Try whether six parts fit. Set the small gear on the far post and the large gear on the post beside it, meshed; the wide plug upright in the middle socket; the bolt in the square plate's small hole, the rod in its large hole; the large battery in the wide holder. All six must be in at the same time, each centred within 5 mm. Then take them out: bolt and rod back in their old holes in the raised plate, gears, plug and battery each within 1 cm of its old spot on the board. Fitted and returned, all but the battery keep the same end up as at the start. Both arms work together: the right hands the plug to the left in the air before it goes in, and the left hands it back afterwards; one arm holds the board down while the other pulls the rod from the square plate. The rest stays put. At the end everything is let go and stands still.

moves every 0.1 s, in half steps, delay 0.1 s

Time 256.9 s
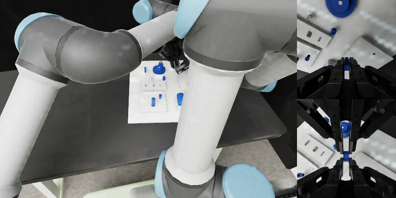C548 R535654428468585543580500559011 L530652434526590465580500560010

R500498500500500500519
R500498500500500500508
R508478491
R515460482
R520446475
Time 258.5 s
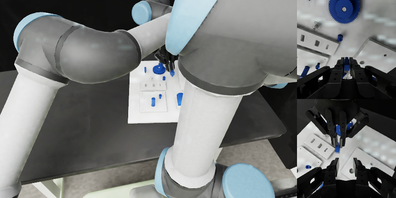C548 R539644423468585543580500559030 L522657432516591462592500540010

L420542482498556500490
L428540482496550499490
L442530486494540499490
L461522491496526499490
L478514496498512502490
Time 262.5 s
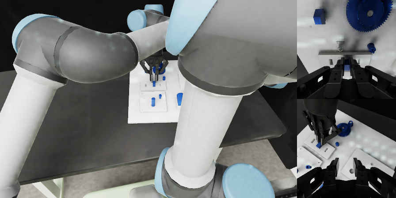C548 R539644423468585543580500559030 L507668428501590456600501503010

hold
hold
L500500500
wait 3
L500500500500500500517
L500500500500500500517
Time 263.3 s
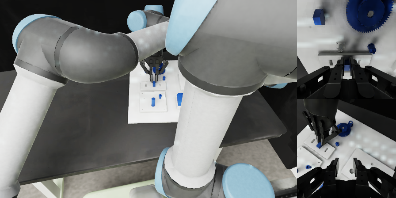C548 R539644423468585543580500559030 L507669428501590456600501503010

L500498500500500500517
L500498500500500500508
L500484500
L500470500
L483440505
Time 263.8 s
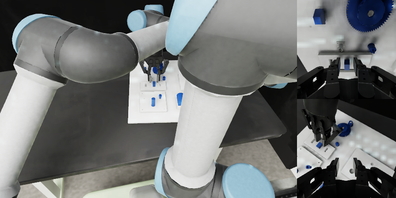C548 R539644423468585543580500559030 L506666428501590456600501503027

L467418513
L471434513
L488466508
L500488502
L500490502
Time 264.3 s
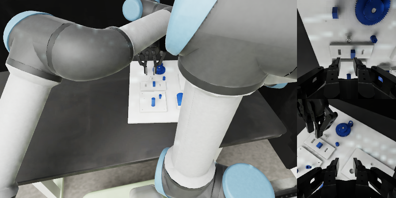C548 R539644423468585543580500559030 L503658429501590456600501503027

L500492502
L500496502
hold
hold
hold
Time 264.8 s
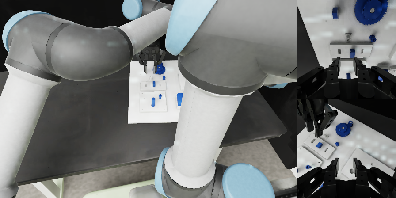C548 R539644423468585543580500559030 L503657429501590456600501503027

hold
L489508502498490500500
L466530510492462497500
L437556522483432493500
L420572527475412490500
L420570527473416489500
L440552516481438493500
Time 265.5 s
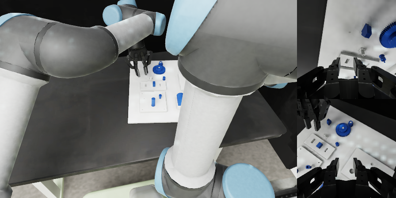C548 R539644423468585543580500559030 L490666434528583453587498550027

L470530507488470498500
L492518497496492501500
L501510496
L501512496
L502508498
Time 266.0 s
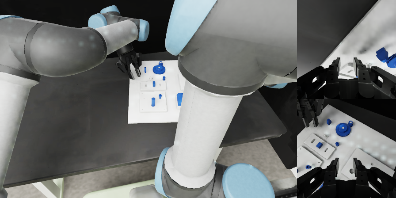C548 R539644423468585543580500559030 L486669435535581454580500560027

L502508498
L502506498
L502504498
L502504498
L500504498
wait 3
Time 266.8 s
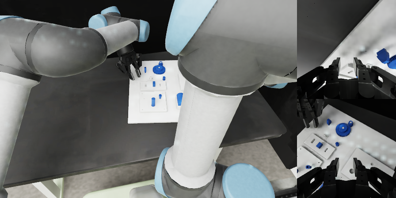C548 R539644423468585543580500559030 L486670435535581453580500560027

hold
hold
L500502500
hold
L500504502
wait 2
L498500502
L498502502
hold
L498502502
L497502504
L497504504
L497504504
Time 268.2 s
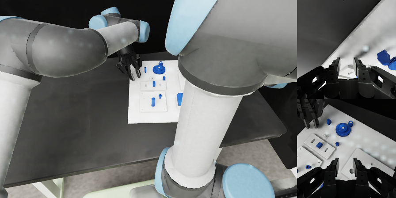C548 R539644423468585543580500559030 L486671435535581453580500560027

L496504501
L496504501
L496504501
L496504501
L496504501
L496504501
L496504501
R496504497498502500500 L496504501
R489510494492506501500 L496504501
R476522488482512501500 L496504501
R463532481473518502500 L496504501
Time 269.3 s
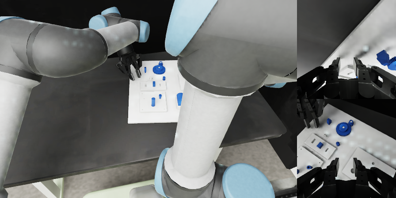C548 R536646422470587538583505555030 L486671435535581453580500560027

R453542476467524501500 L496504501
R448544471464530498500 L496504501
R445548464461534493500 L496504501
R444546460461534489500 L496504501
R447544456464534486500 L496504501
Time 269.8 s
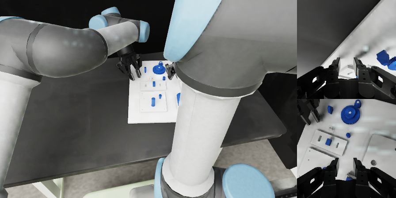C548 R525654415479596520593513534030 L486671435535581453580500560027

R451538457467534482500 L496504501
R456534458471532481500 L496504501
R462528461477530480500 L496504501
R469524466483524483500 L496504501
R478516474488518486500 L496504501
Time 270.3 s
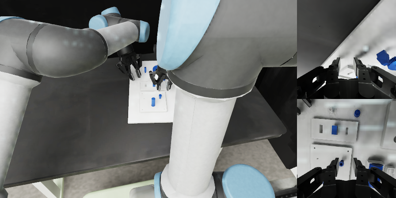C548 R515661406496600503600504508030 L486671435535581453580500560027

R487512484493510491500 L496504501
R495506493497504495500 L496504501
R498504498 L496504501
L496504501
R500504498 L496504501
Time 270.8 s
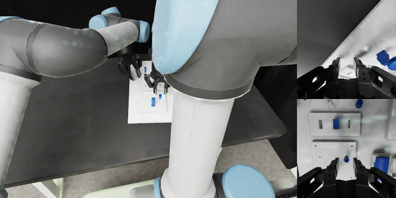C548 R513662404500600500600500504030 L486671435535581453580500560027

R502504498 L496504501
L496504501
L496504501
L496504501
L496504501
R500510500 L496504501
R500528500 L496504501
R502534500 L496504501
R502524498 L496504501
R500506498 L496504501
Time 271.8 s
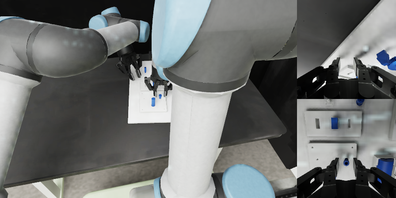C548 R514667404500600500600500504030 L486671435535581453580500560027

L496504501
L496504501
L496504501
L496504501
L496504501
L496504501
L496504501
R500500500500500500470 L496504501
R500500500500500500470 L496504501
R500500500500500500473 L496504501
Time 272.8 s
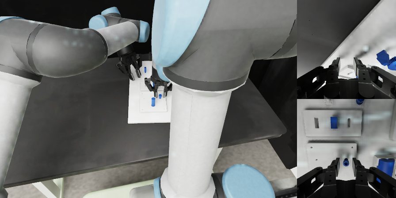C548 R514667404500600500600500504012 L486671435535581453580500560027

R500498500500500500488 L496504501
R500494500500500500489 L496504501
R500488502500500500489 L496504501
R500486502 L496504501
R500484502 L496504501
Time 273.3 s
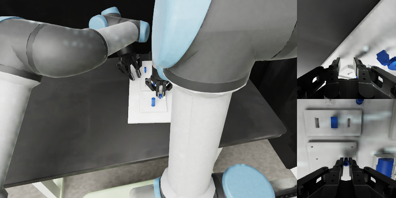C548 R514666404500600499600500504011 L486671435535581453580500560027

R509470510 L496504501
R518456515 L496504501
R516466515 L496504501
R507484509 L496504501
R501498504 L496504501
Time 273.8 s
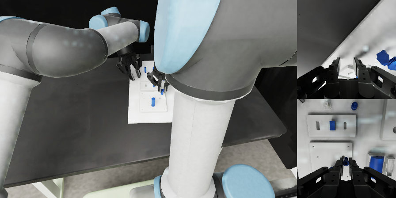C548 R516660405500600499600500504011 L486671435535581453580500560027

R501498504 L496504501
R501498504 L496504501
R501498504 L496504501
L496504501
L496504501
L496504501
R541498547 L496504501
R642500644 L496504501
R749504715 L496504501
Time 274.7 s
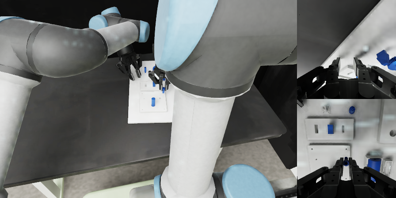C548 R524659415500600500600500504011 L486671435535581453580500560027

R695506655 L496504501
R645508592 L496504501
R554506529 L496504501
R543504523 L496504501
L496504501
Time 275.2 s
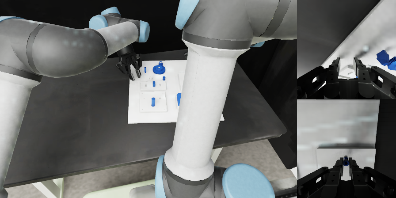C548 R555661438500600500600500504011 L486671435535581453580500560027

L496504501
L496504501
L496504501
L496504501
L496504501
L496504501
R500502500 L496504501
R500504498 L496504501
R500506498 L496504501
R500506498 L496504501
R500506498 L496504501
R500508498 L496504501
R500510498 L496504501
